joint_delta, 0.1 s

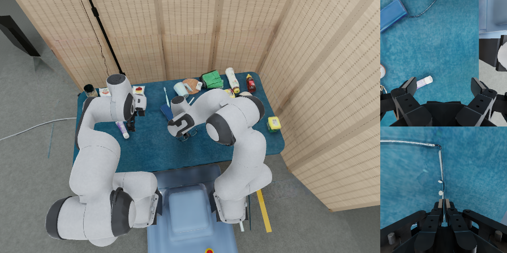R joints 17 16 16 -139 -6 143 54, 364 -5 51, -17 -10 -98, -86 -48 20, 3. L joints 1 -40 -1 -154 1 112 45, 327 254 311, -2 2 -100, -100 0 2, 85. Camera -193 -4 1231, 47 -3 -88, -4 -100 1

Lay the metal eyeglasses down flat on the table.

R500500500500500500500497
